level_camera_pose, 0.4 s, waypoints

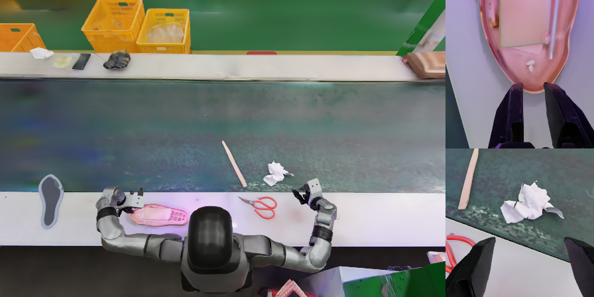R 341 924 416, -29 57 77, 94 2 34, 59. L -377 982 340, 16 99 -3, -8 -2 -100, 17. Camera 1052, 1 83 56, 100 -1 0
R585731354471557577594502534059 L406746335516599497492498400017

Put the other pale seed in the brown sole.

R585731354471557577594502534060 L406736346528595513545499411035
